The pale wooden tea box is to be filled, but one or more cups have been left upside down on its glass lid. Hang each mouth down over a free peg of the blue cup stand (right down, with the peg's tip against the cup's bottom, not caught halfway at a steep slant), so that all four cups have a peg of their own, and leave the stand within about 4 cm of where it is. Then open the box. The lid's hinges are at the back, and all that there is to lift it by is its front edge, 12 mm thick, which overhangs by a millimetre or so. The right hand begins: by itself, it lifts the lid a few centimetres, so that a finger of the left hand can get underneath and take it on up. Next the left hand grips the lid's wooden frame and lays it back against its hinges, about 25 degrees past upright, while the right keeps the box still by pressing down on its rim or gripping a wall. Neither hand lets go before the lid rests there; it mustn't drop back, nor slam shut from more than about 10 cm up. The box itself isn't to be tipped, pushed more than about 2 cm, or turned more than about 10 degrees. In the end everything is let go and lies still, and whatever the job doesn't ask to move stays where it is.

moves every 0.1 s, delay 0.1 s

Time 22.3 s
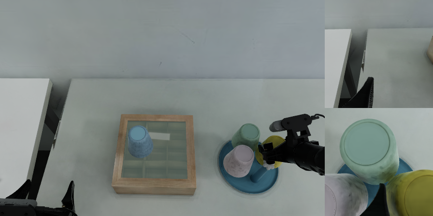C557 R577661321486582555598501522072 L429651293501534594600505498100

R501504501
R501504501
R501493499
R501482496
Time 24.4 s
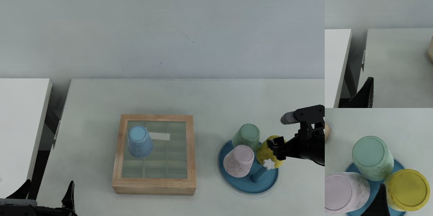C557 R577647318487583555598501522072 L429651293501534594600505498100

R460486499499491500500
R459486499499491500500
R458487499499491500500
R458488498500491500500
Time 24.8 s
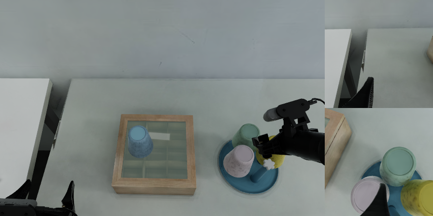C557 R565642318482583553595501531072 L429651293501534594600505498100

R458490498500491500500
R457493499499491500500
R456496500499491500500
R457498500499491499500
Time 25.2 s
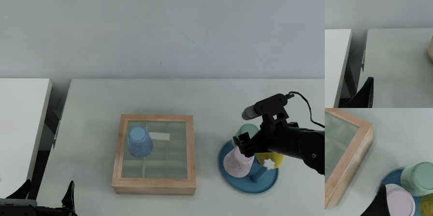C557 R551638318476582551591501541072 L429651293501534594600505498100

R456499499499491499500
R455499500499491499500
R456499500499491500500
R455499500499491500500
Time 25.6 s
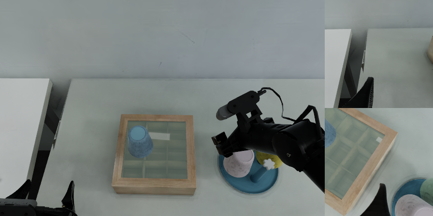C557 R537636318472583548587501550072 L429651293501534594600505498100

R454499500499490500500
R455499500500491499500
R455501499500490499505
R454502499500490499505
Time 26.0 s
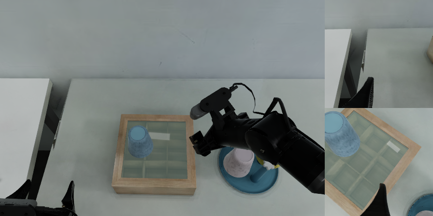C557 R522635319467583545581501558072 L429651293501534594600505498100

R455502499499490499500
R454504499499490499509
R454505498499491499509
R457507497500491499505
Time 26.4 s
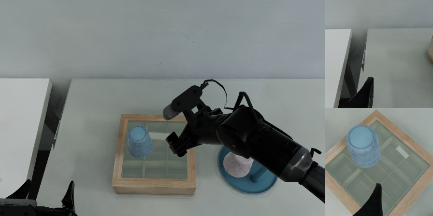C557 R508635319462583541575501567082 L429651293501534594600505498100

R470506497500493499500
R475506498500494499510
R476505499500495500510
R476505499500495500505
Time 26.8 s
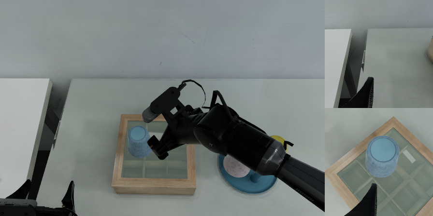C557 R499636319460583538570501571091 L429651293501534594600505498100

R479505498500495500500
R482504498500495500500
R484504497500496500500
R485504497500496500500
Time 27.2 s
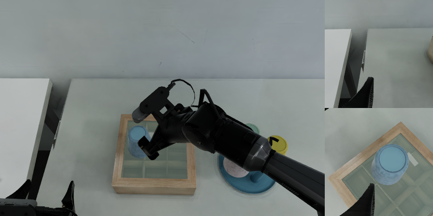C557 R494637319459583537568500574094 L429651293501534594600505498100

R485504497500496500500
R485504497500496500500
R486504497500496500500
R490504497499497500500
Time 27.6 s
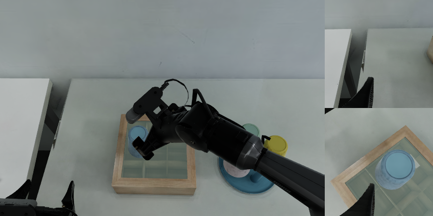C557 R490637319458583536566500575094 L429651293501534594600505498100

R493504497
R494503497
R495504496
R495504496
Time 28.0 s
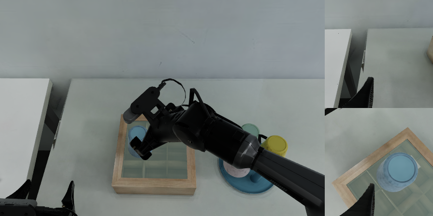C557 R489637320458583536565500576094 L429651293501534594600505498100

R495504496
R497503497
R498502498
R499501499
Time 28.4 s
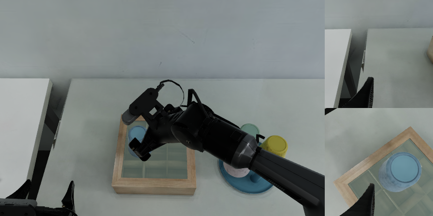C557 R488638319458584535565501576094 L429651293501534594600505498100

hold
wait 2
R496508503
R491517506
R485527510501500500492
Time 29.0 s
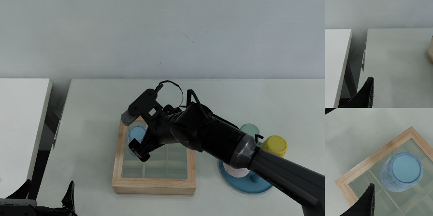C557 R488639319458584535564501577094 L429651293501534594600505498100

R482534513501500500492
R486528511500500500495
R489524510500501500493
R490521510501501500493
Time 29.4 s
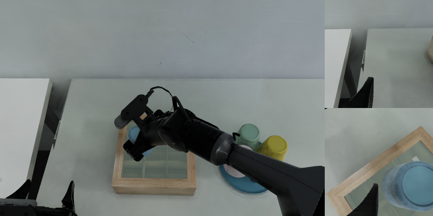C557 R482649322458584534564501577085 L429651293501534594600505498100

R492513507501501501464
R496506505501501501467
R499500503501500501481
R500499503501500501488
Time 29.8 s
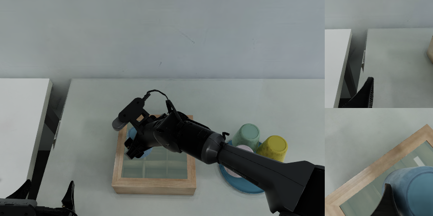C557 R480653324458584534564501577061 L429651293501534594600505498100

R500499503501500501488
R500499502501500501488
R502492501
R505486499500501500490
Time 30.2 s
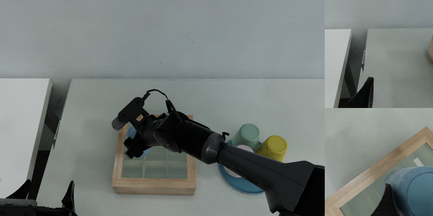C557 R480653324457584534564501577061 L429651293501534594600505498100

R516475497500504500490
R526465496500506500490
R535464495501509500490
R543472494501510500490
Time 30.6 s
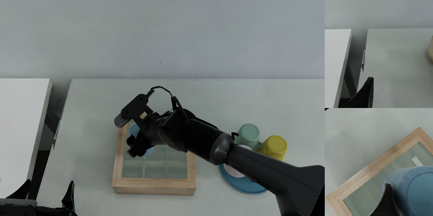C557 R482648323458584535565501576061 L429651293501534594600505498100

R543481494500510499490
R545487494499510498490
R546488493499510499490
R547490493500510499490
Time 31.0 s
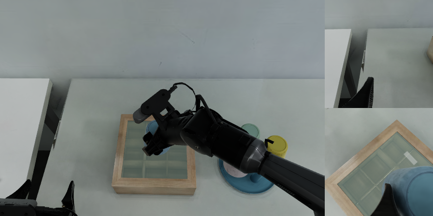C557 R496639320461583540573501568061 L429651293501534594600505498100

R548491492500511499490
R548493492500511499490
R548495492500511499490
R548496492500510499490
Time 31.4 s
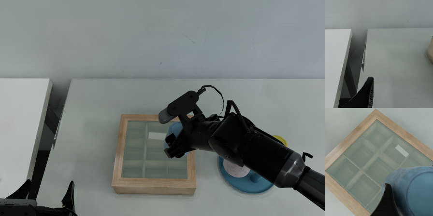C557 R510636317466583544580501560061 L429651293501534594600505498100

R549497492500510499490
R548497492499510499490
R548497491499511498490
R548498490499511498490
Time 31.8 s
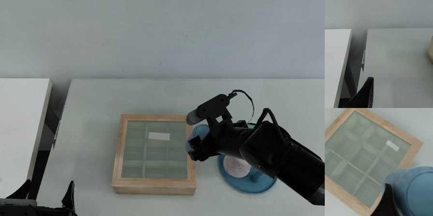C557 R524635315470583548586501551061 L429651293501534594600505498100

R547499490499510499490
R548500490499510499490
R547500489499510499490
R545501488499509499490
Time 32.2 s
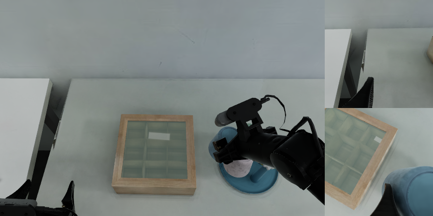C557 R539634312477583551591500541061 L429651293501534594600505498100

R545502488499509500490
R544504488499509500490
R540504488499508500490
R528504490498505500490
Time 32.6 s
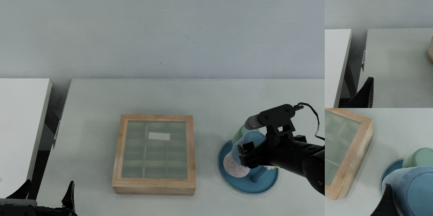C557 R554634309482582554595500531061 L429651293501534594600505498100

R523504491498504500490
R521504492499504500490
R520504492499504500490
R517503492499503500490
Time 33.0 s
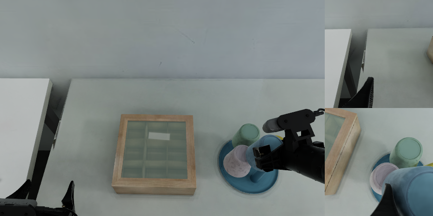C557 R561634307485582555597500525061 L429651293501534594600505498100

R513503493
R511503494499502500490
R509503494
R509502494
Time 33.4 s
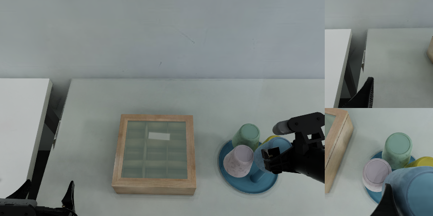C557 R566635306488582555598500522061 L429651293501534594600505498100

R508502494498501500490
R507502494498501501490
R504502495
R502502496
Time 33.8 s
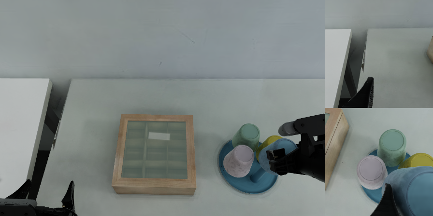C557 R569635305489583555598500520061 L429651293501534594600505498100

R500502496
R499502496
R499501496
R499501496
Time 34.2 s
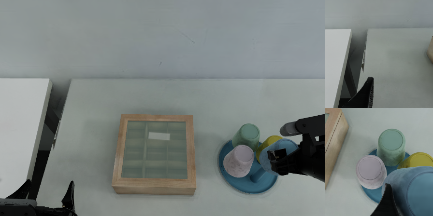C557 R569635305488583555598500520061 L429651293501534594600505498100

R499501497
hold
hold
hold
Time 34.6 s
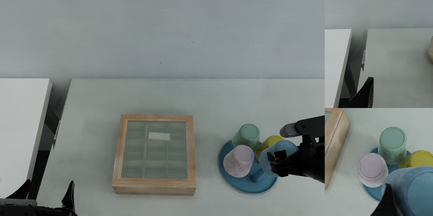C557 R569636304488583554598501520061 L429651293501534594600505498100

hold
R500504500
R500509500
R499521501501499500490
R499530503502498499490
R500537504502498499490
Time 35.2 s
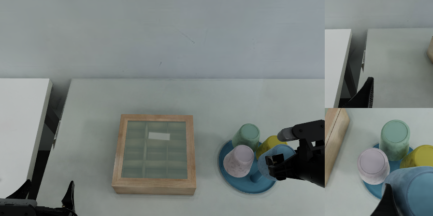C557 R569641303487584553598502521061 L429651293501534594600505498100

R500539504502497499490
R500537504502497500490
R500534505503497500490
R501530505502498500490
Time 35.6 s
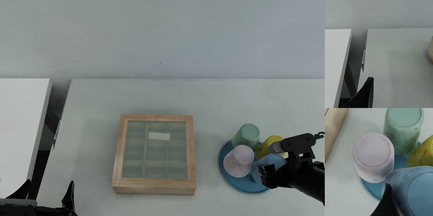C557 R569653303486583553597501524061 L429651293501534594600505498100

R501526505502498500490
R501516504501499499514
R501508504501499499512
R501503503501500500508
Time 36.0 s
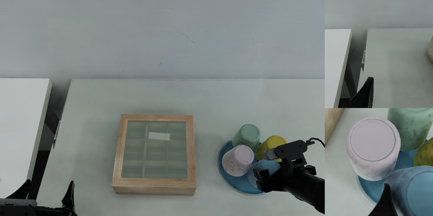C557 R569661303484583554596501527067 L429651293501534594600505498100

R500502502
R501502502
R501502502
R502492499
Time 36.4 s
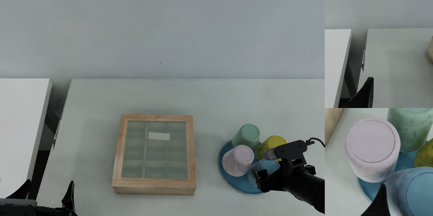C557 R568661304484582555596501527071 L429651293501534594600505498100

R502481497
R502464493
R503449490
R503461491
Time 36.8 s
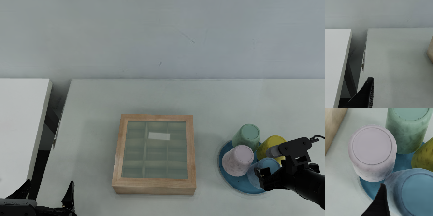C557 R569657303483582554596502526071 L429651293501534594600505498100

R502480493
R501494496
R501497498
R501496498
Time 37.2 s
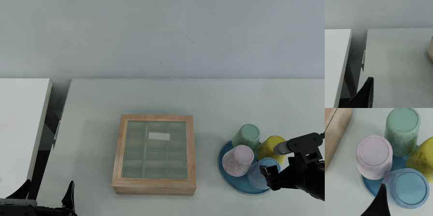C557 R569648302483582554596502527071 L429651293501534594600505498100

R501496499
R501497499
R501498500
hold
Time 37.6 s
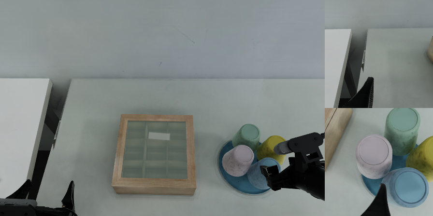C557 R569648301484583554596502527071 L429651293501534594600505498100

hold
hold
R496496501502502502500 L502500500499502503500
R492493502505503505500 L505500500498505506500
R485487502509506510500 L508500500496510511491
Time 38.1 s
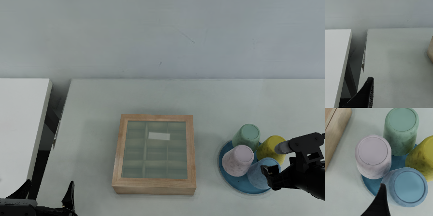C557 R569647301484582555597502525071 L429651293501534594600506497100

R479483503513507514500 L512499501495513514491
R474482502514508519500 L513499501495515517489
R473483501513508521500 L513499501495515519494
R473484499511507523493 L513500502496516520491
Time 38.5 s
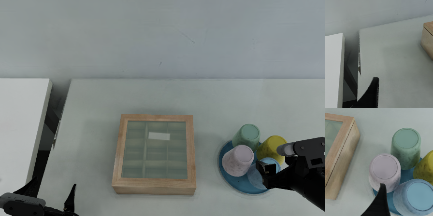C557 R563641302478571567597512519071 L432651293508538592596521483088

R473486498510506524493 L513500502497516520494
R473488496508504525493 L512500503498516520491
R474489495506503526500 L512499504499516520494
R474492493503502526495 L512498505500516520491
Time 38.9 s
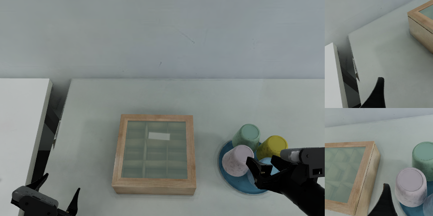C557 R555636301466556576593534516063 L436653293515545588585539466077

R474494492502502526500 L511498506502516520494
R475497491499501526495 L511498506503516520492
R476499492497501526500 L512498507504516519494
R477502492495500525495 L512498508504516519492
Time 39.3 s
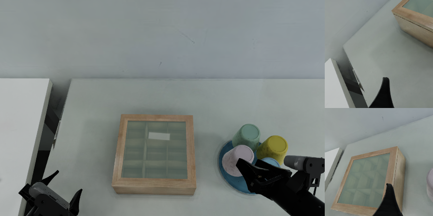C557 R546634298453543577580558516057 L439654294519548585567557453067

R478504492493500525500 L512498508505516519494
R479506491490500524495 L512497508506516519492
R479507491489500523500 L513497509507516519495
R480510492487501522495 L514498509508516518492
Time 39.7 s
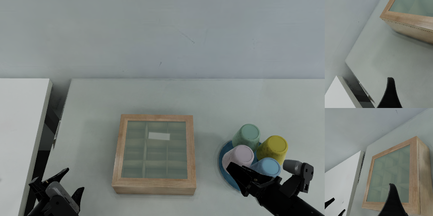C557 R539634295442535573562578512051 L442654296523549584545571446058

R480513493485501521500 L515498509508516518494
R481516495482503519495 L515500508508517518492
R481518495481503517500 L516501507508517518495
R482519497480505515495 L516502507508517518492
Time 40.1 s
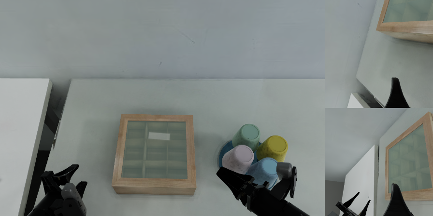C557 R532637292433531568541591499045 L446654299528547584521582447048

R482521497479506514500 L517502506508517517494
R481523499478509512500 L517503506508518516495
R480525500478510510500 L517503506508518515500
R479527502480513507500 L517504505508519514500
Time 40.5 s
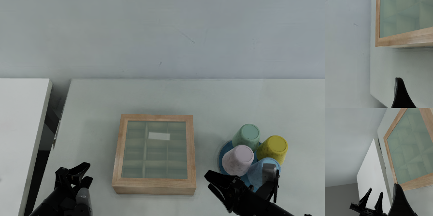C557 R524642291431535563525594476042 L451654301535545582495589454041

R477527503481516505500 L518505503507520514500
R473527503485520503500 L518506501506522511500
R472528502488523502500 L518506500505523509500
R475527499494523500500 L517505497503522505500
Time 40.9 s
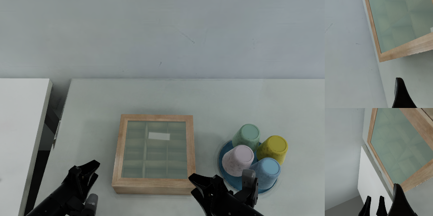C557 R515651291439546565514587453042 L455656303544544578472590466041

R480524496499521499500 L516503495503521503500
R486520495501518499500 L513501496502518501500
R493514497502513499500 L509499497502512500500
R496511496504510499500 L506498497501510499500
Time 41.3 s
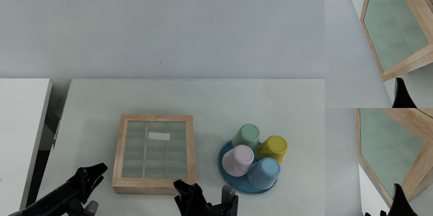C557 R507659290454549574505585447042 L460657301558544568462589475041

R498511495505508498500 L504498496501508498500
R498510494505507498500 L503497496500508497500
R499508495505506498500 L504497496500507497500
R500507496505506498500 L503497497500507497500
